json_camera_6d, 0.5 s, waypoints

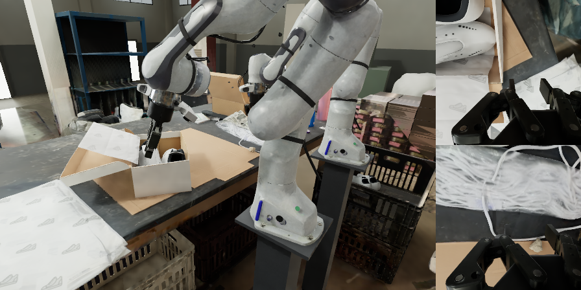R 200 -112 1349, 2 93 37, 71 24 -66, 56. L -220 21 819, -34 89 29, 24 38 -89, 42. Camera 540, 1 -92 -39
{"right": {"position": [0.200, -0.112, 1.349], "rotation": [0.706, -0.276, 0.652, 0.708, 0.244, -0.663], "gripper": 0.056}, "left": {"position": [-0.220, 0.021, 0.819], "rotation": [0.909, 0.232, 0.346, 0.242, 0.383, -0.892], "gripper": 0.042}}

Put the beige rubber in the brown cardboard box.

{"right": {"position": [0.177, -0.059, 1.275], "rotation": [0.625, -0.303, 0.719, 0.780, 0.249, -0.574], "gripper": 0.056}, "left": {"position": [-0.220, 0.021, 0.819], "rotation": [0.910, 0.232, 0.345, 0.240, 0.383, -0.892], "gripper": 0.042}}
